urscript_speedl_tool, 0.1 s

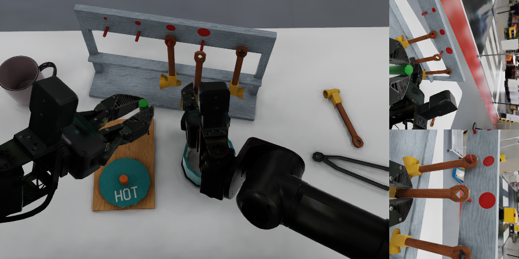R 30 756 438, -11 44 89, 99 4 10, 13. L -62 597 306, 61 45 65, 73 -2 -68, 15. Camera 865, 3 91 41, 100 -3 0

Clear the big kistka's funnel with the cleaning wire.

speedl(in_tool([0.006, 0.006, 0.023, 0.00, 0.00, 0.00]), a=5) # right
rq_move(255) # right
speedl(in_tool([0.000, 0.000, 0.000, 0.00, 0.00, 0.00]), a=5) # left
rq_move(255) # left
